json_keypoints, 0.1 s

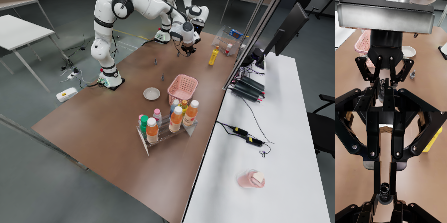R 528 -22 250, -4 58 -81, 99 11 3, 32. L 529 -7 313, 5 -82 -58, -99 -10 6, 13. Camera 844 -1156 876, -22 55 -81, 88 46 7
{"right": {"points": [533.1, -91.6, 347.6, 502.4, -25.0, 249.1, 554.0, -19.3, 250.6]}, "left": {"points": [523.4, 91.3, 382.5, 512.4, -8.2, 314.2, 545.5, -4.9, 312.1]}}

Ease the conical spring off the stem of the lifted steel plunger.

{"right": {"points": [534.1, -90.9, 344.7, 519.9, -23.9, 245.7, 539.8, -21.3, 246.7]}, "left": {"points": [523.7, 92.0, 394.1, 520.1, -6.7, 325.2, 540.2, -5.0, 324.6]}}
